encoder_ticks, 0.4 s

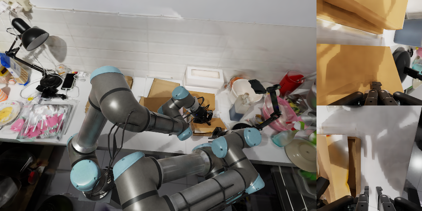R joints 26 -147 156 -93 -66 -159, 266 -291 95, 32 27 -91, -94 -3 -34, 16. L joints 31 -58 108 -175 -116 107, 371 -286 102, -11 -67 -73, 14 -74 66, 1. Camera -165 -1 1015, 57 2 -82, 7 -100 2
2349,374,3821,990,1300,240,16,2395,1383,3275,62,730,3261,1

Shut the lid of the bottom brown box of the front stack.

2349,374,3821,990,1300,240,16,2375,1397,3302,26,721,3225,0
